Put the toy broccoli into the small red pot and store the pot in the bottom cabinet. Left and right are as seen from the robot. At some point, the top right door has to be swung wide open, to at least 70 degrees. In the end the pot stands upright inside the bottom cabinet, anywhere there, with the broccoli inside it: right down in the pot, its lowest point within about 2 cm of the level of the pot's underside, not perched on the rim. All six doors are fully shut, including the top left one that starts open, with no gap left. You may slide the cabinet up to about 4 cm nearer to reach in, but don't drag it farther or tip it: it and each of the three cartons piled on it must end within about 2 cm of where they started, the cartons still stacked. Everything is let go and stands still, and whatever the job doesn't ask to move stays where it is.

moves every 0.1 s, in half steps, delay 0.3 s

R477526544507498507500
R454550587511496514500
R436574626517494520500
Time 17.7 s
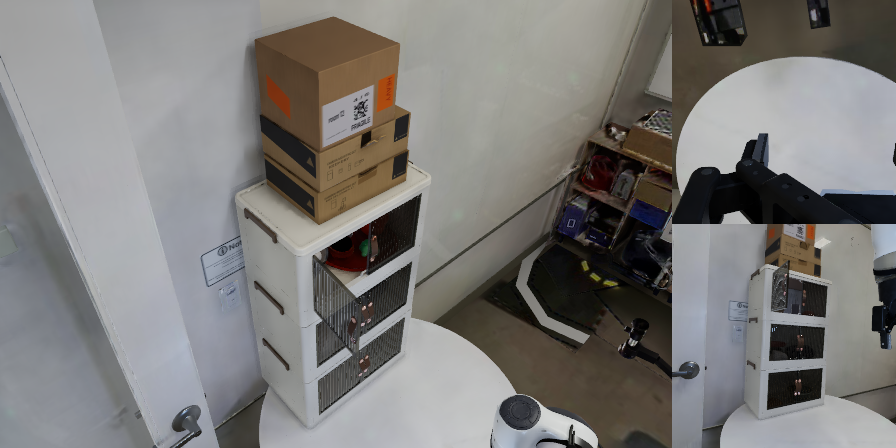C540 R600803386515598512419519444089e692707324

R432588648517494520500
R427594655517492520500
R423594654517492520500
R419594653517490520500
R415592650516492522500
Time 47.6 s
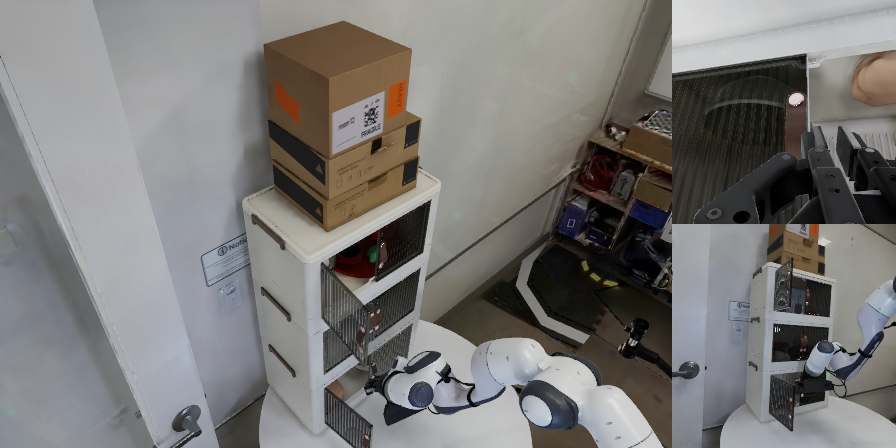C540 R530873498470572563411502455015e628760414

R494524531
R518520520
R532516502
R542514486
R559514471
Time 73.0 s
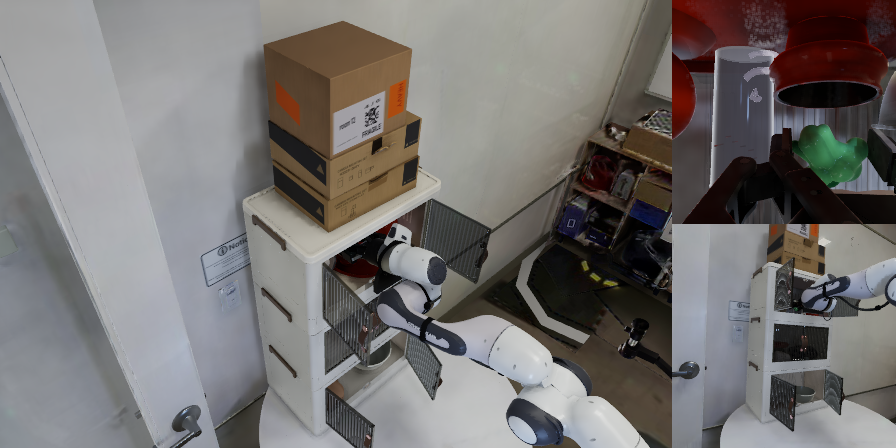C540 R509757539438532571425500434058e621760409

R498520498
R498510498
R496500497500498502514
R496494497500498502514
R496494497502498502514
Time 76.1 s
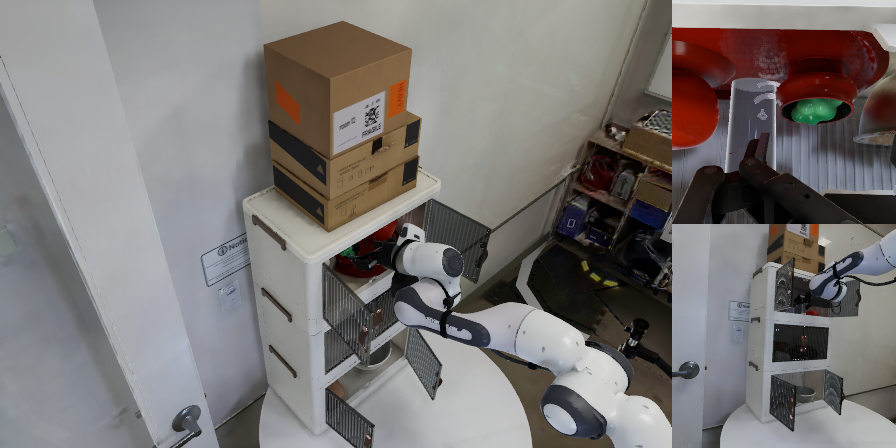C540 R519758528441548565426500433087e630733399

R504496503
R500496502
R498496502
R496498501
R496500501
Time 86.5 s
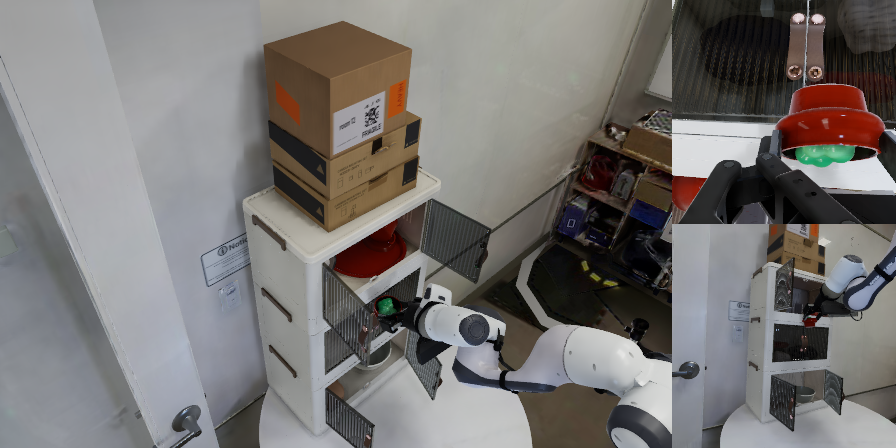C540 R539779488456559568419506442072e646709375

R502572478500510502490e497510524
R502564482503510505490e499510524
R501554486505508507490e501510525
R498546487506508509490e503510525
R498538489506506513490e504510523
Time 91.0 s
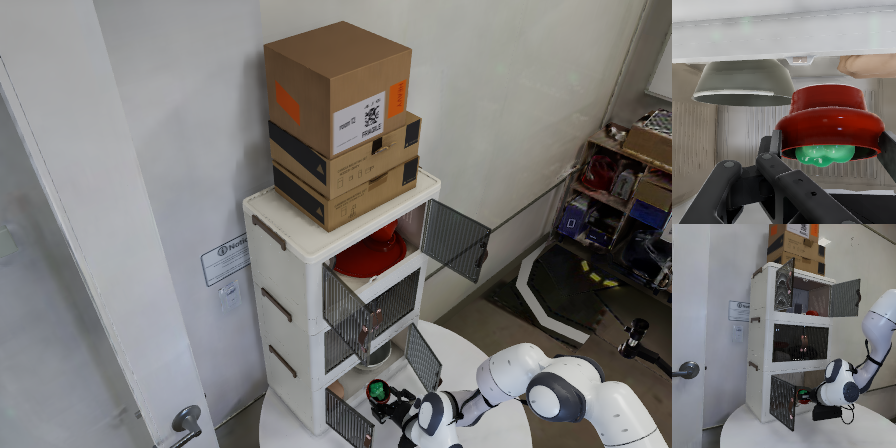C540 R535879490451538578415499447071e632760417

R490522510
R494518509
R496510507
R497504505
hold
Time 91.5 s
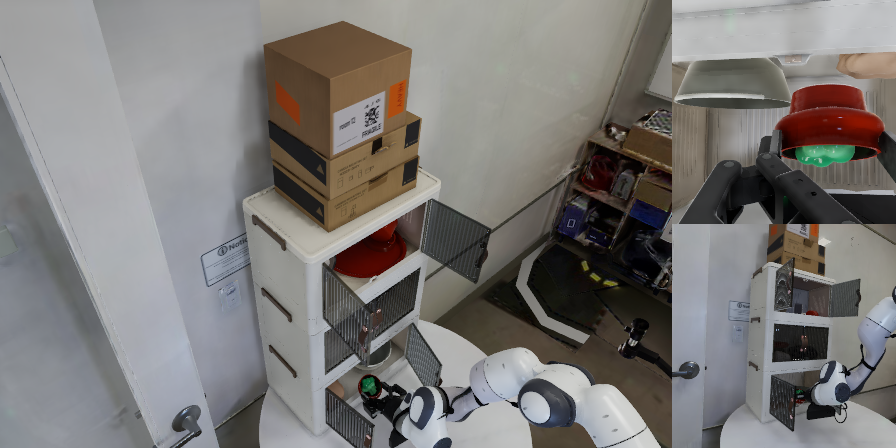C540 R530882495450538578416500446071e630767418

R502496502
R504496501
R506496499
R507498497
R505498497
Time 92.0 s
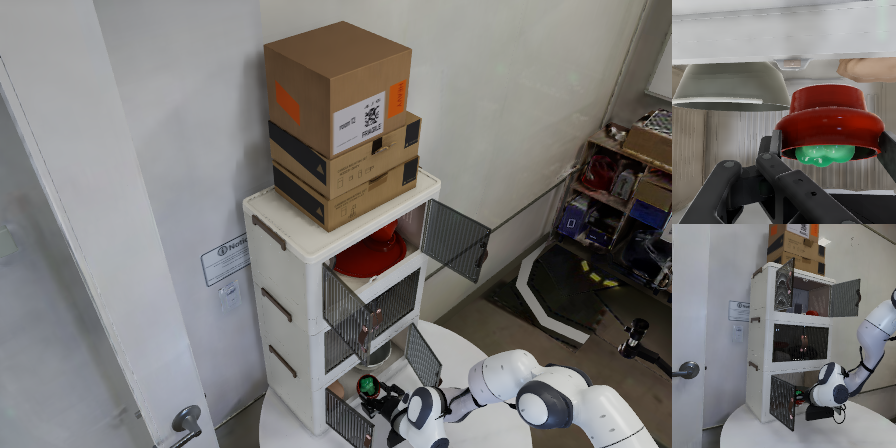C540 R529883496450537578416500446071e630770418

R505496497
R505496497
R505496497
R505496497
R505496497
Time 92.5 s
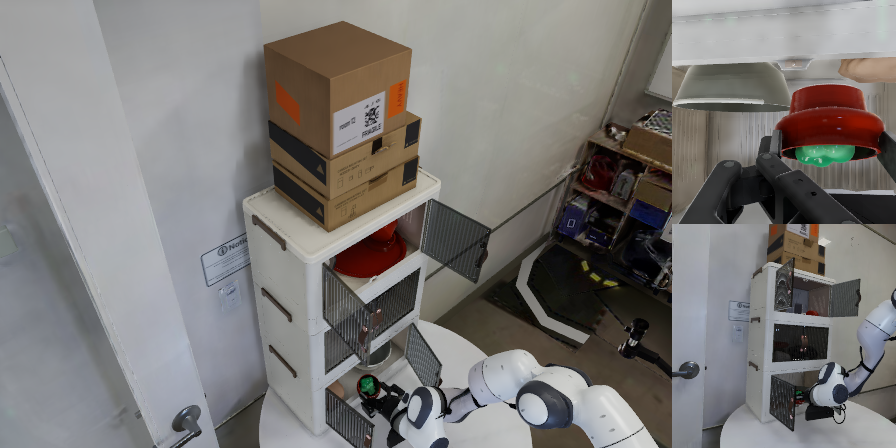C540 R530883496451538579415500447071e630770418

R505496497
R505496497
R502496498
R502494500
R500496500
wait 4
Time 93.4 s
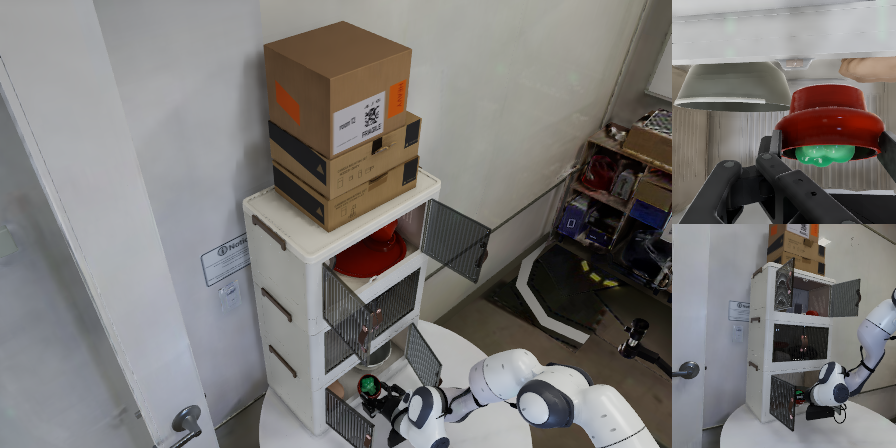C540 R530883496451538578415500447071e630769418

R484504519
R468506537502504500490
R453510554
R438518565504506503490
R430528568504506503490
R430538568504506503490e448638465
R443540552e450620464
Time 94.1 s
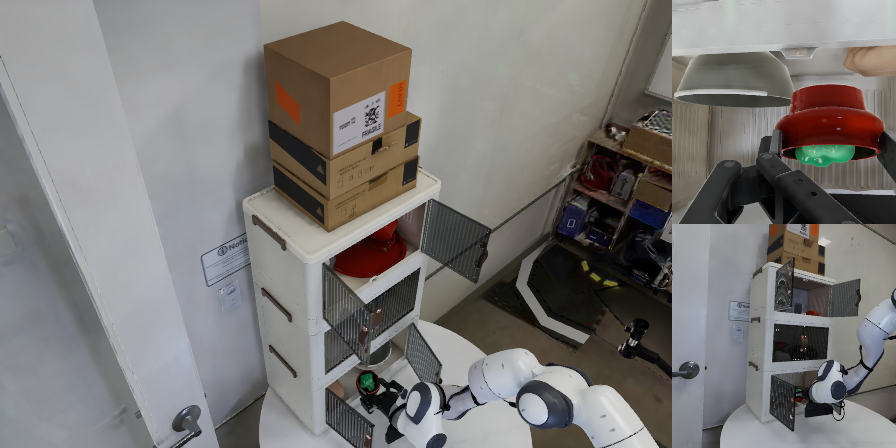C540 R528881499452538579414500448071e629771418

R450544545
R453542540505500503490
R463536531505500503490
R475544526507500504490
R484548519508500502490
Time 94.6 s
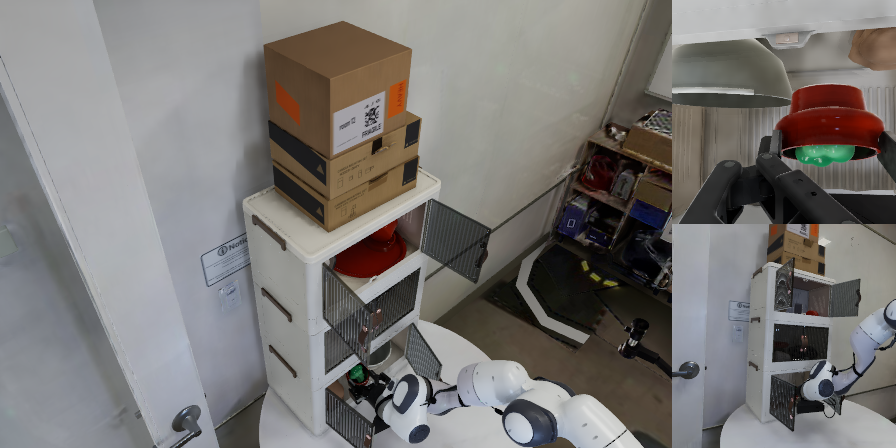C540 R520883508455537581413500451071e623784415

R487546514508498502490e480596459
R488542510508498502490e481592460
R486534507507498504490
R479528502507498505490
R484522501505498505490
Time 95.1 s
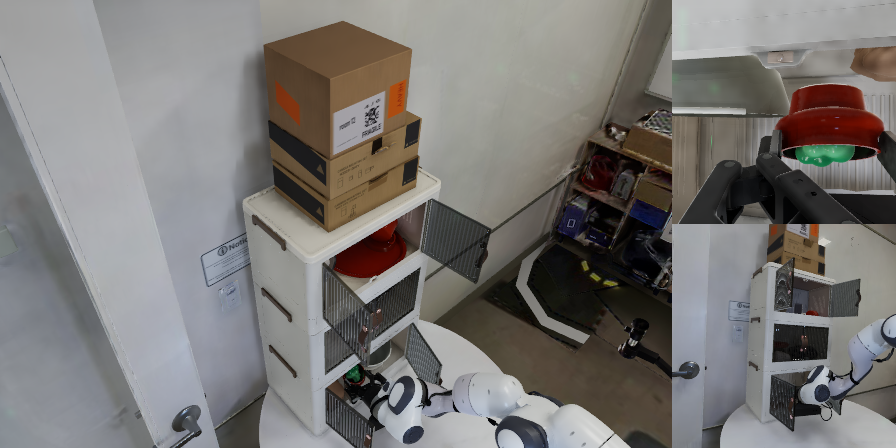C540 R518888511455536582412500452071e621795412

R488526500503498505490
R492528500
R494524501
R494520501
R494518499e502560472
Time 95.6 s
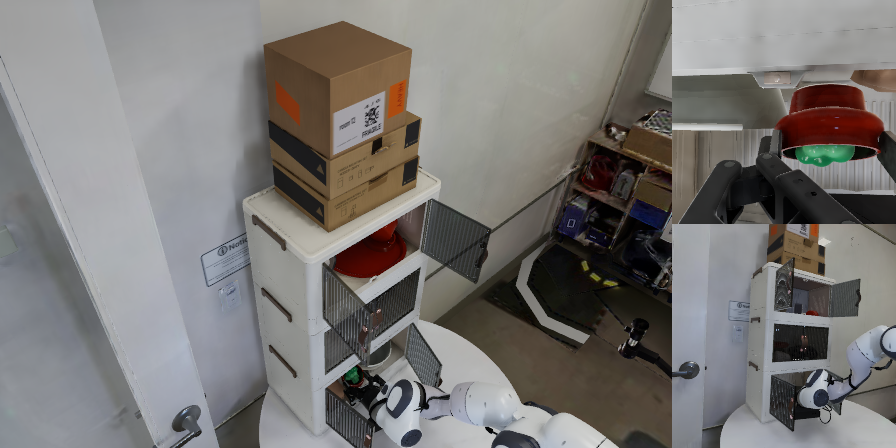C540 R516891512455534583412500452071e620803408

R495514497
R495512497
R495512497e500540480
R496506499
R496496507
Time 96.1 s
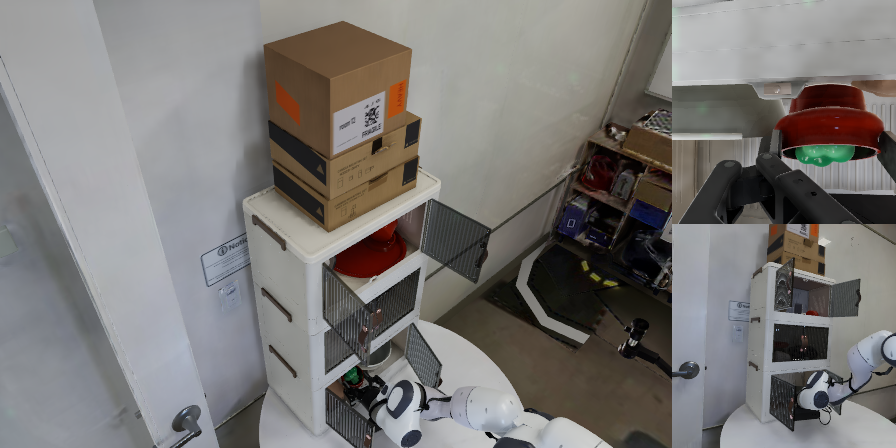C540 R516893512455534582412500452071e621808407

R497484516505500503490e500520490
R497476518505500503490
R499480514
R502486511
R501492504e496494499
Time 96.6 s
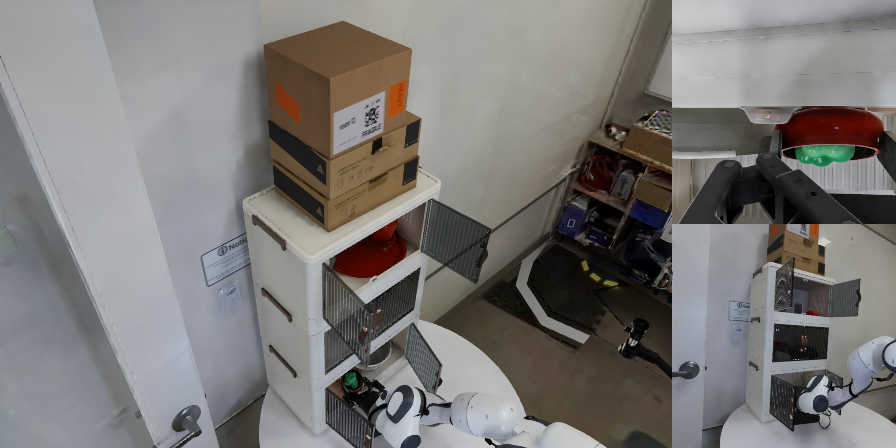C540 R516896510454534582413500451071e621812405

Re494494499
R495498495
R491494494
R496496497
hold
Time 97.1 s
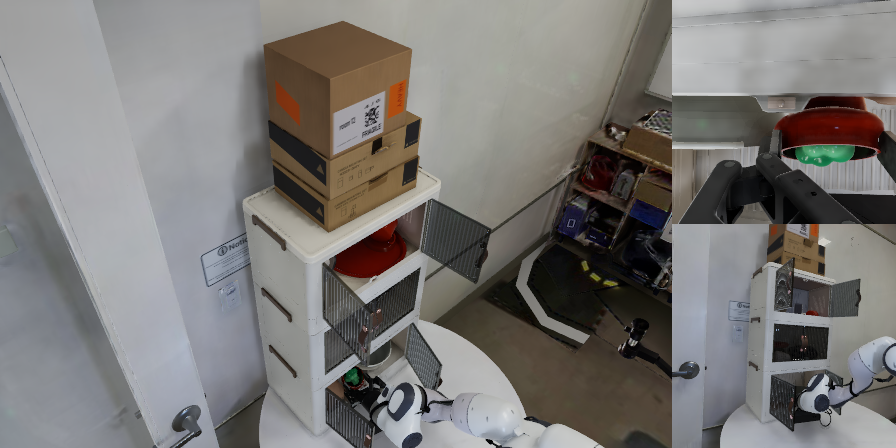C540 R516895512454532583413501451071e621814404

R504500503
R504500503
hold
hold
hold
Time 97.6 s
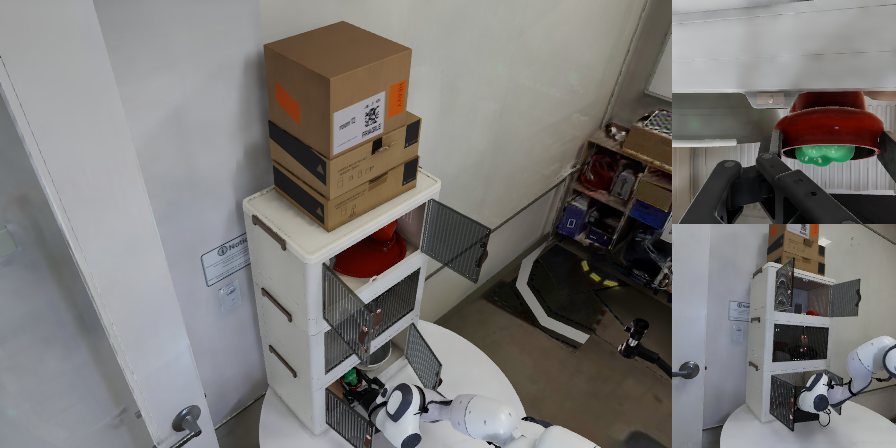C540 R515894512454532583413500451071e621814404

hold
R502508498
R503514496
R502514498
R504512501
R505512503502502498518
R505510503502502498518
R507508505504500499518
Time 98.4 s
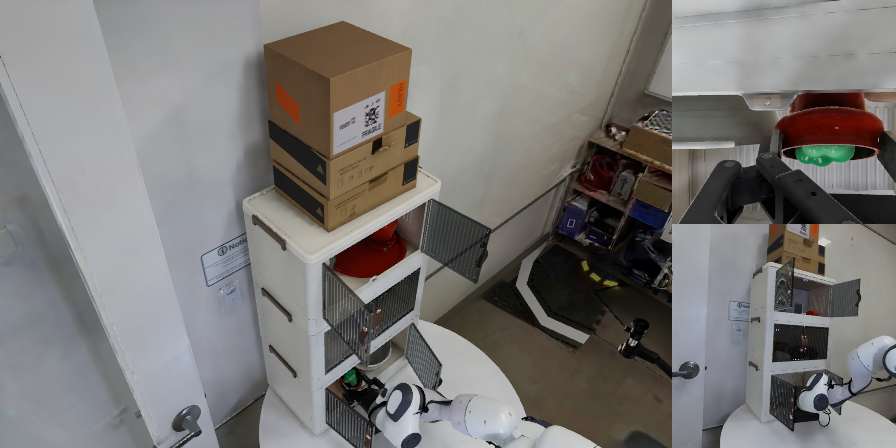C540 R515894511453533582413499451071e621814404

R507508507504500499511
R507508507
R505506505
R502504502
R499508496
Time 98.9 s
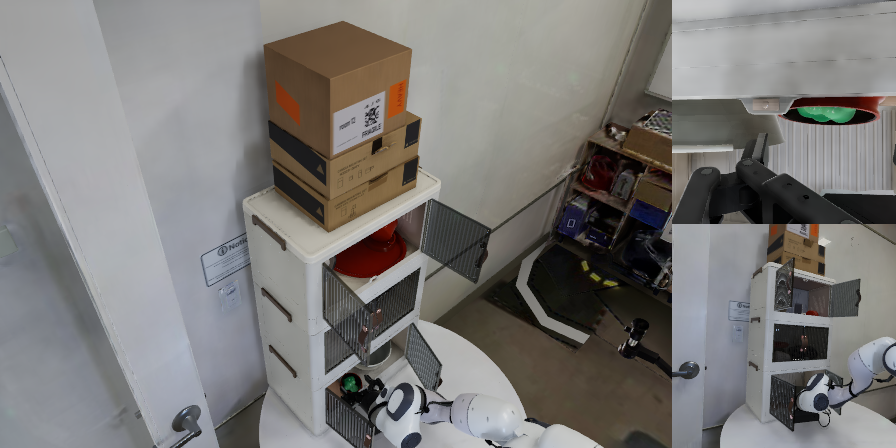C540 R515895511453534582413499450089e621814404

R500516490
R504524489
R506526489
R506526491
R511514486495498497500
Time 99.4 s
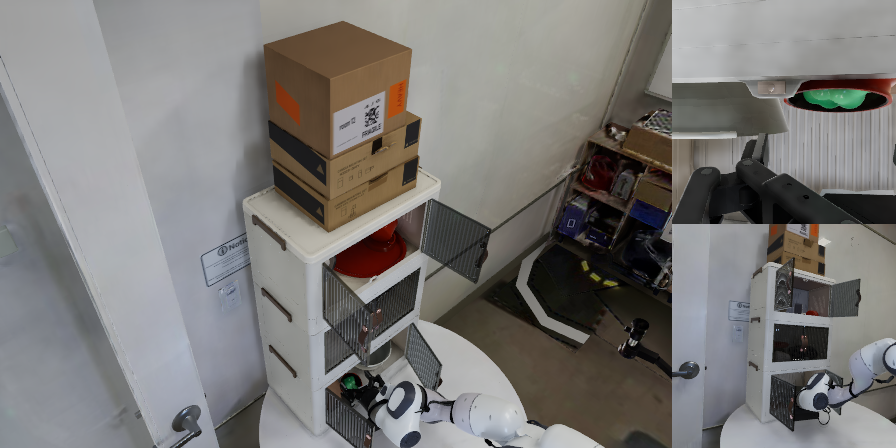C540 R515892513454531583413500451089e621815404

R516502483493496495500
R515474487493494496500
R509430496492492498500
R521404488485490495500
R536388481480490490500
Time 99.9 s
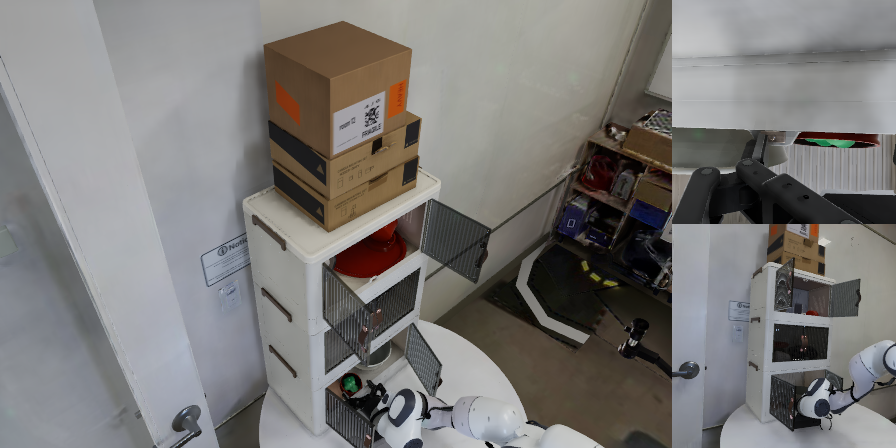C540 R517901508454534582413501451089e622813404

R561374457471494484500e509242547
R586366435462498478500e517226530
R610362418454504475500
R630366397449508468500
R619398415462508474500
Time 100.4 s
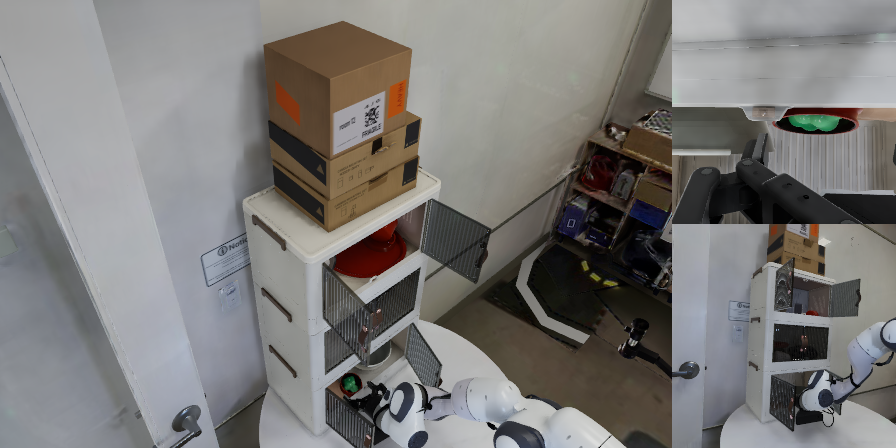C540 R518895503451544576416501445089e621794411

R597420444477508481500
R569434473490508490500
R547444491495508495500
R533444500498508498500
R523440509500506500500
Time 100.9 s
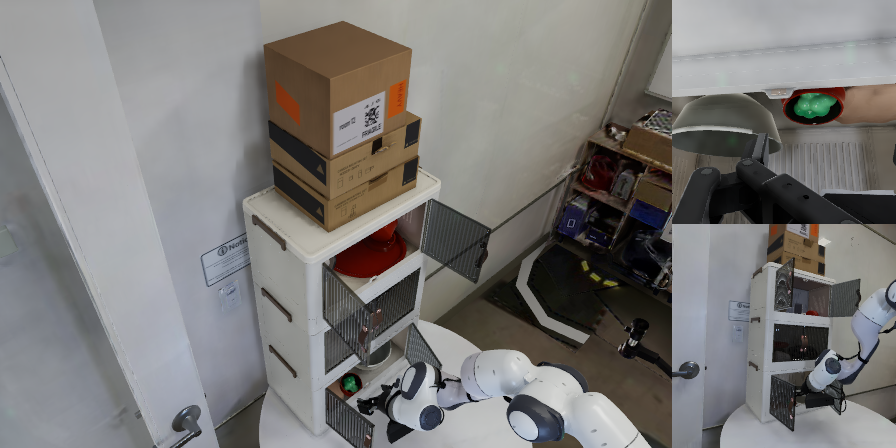C540 R530883490458565563416500445089e623765412

R516438511
R508440510
R500450508
R495462505
R493480503
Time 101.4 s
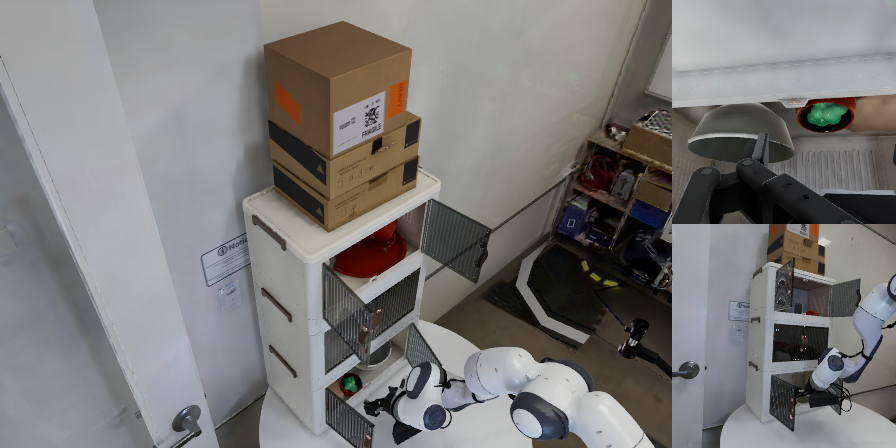C540 R535882489462568563415501448089e623760411

R494496501
R496506501
R497510504
R497508505
R495508505
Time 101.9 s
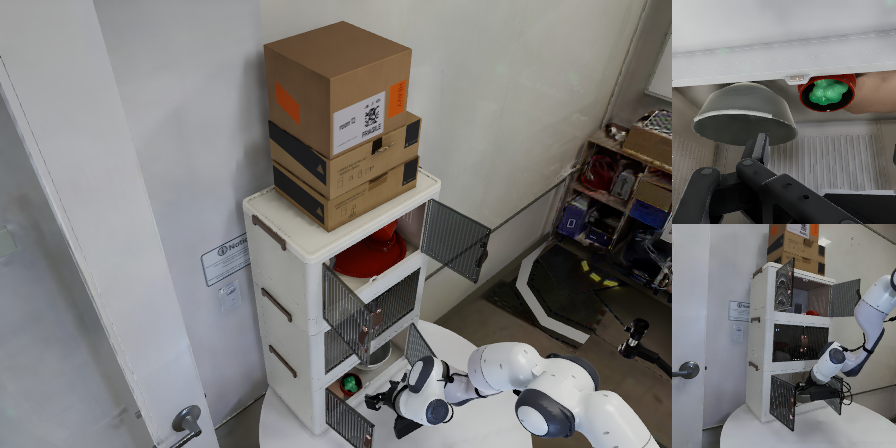C540 R535875489462567564415501448089e624755409

R495508505
R495508505
R495506505
R493504505
R493500507
R493500505
R495498503
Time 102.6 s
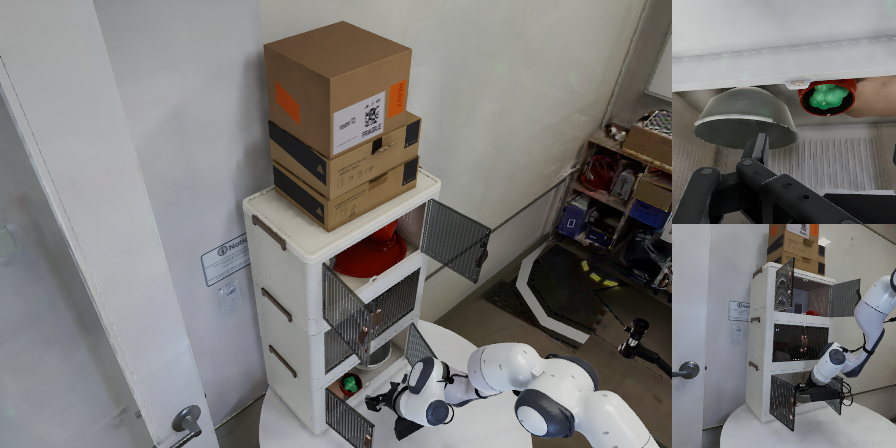C540 R535876489462567563415501448089e624755409

hold
hold
hold
hold
R540502465
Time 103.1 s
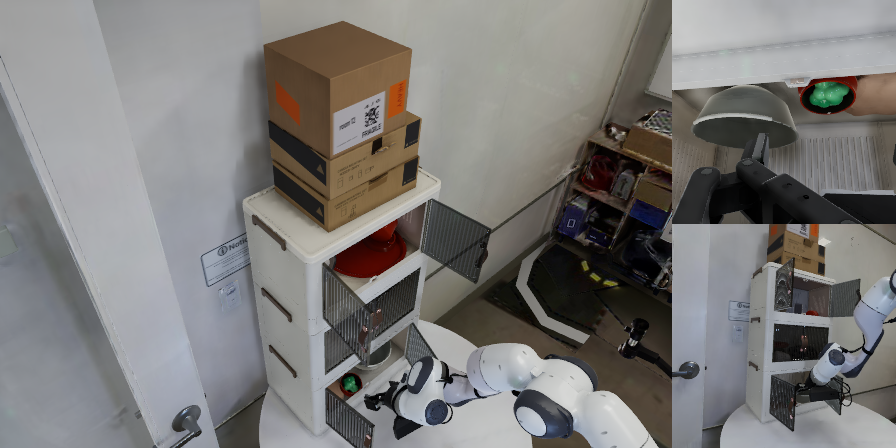C540 R535876490462567564415500448089e624756410

R583506433502500502500
R623506406504502503500
R652496393504504501500
R663480416506506501500e598386501
R668470444508506502500e608398509
R670466497508506502500
R671468542508506502500
